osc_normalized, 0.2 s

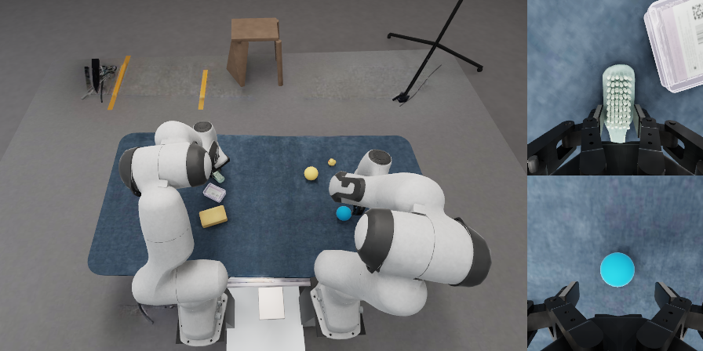R 322 -348 136, 1 0 -100, -100 -1 -1, 85. L 561 230 25, 0 0 -100, -66 75 0, 34. Camera -166 30 1181, 52 -2 -86, -4 -100 0

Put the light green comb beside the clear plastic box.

[0.000, 0.000, 0.000, 0.000, 0.000, 0.000, -0.99, 0.002, 0.001, -0.002, 0.003, 0.003, 0.001, -0.51]
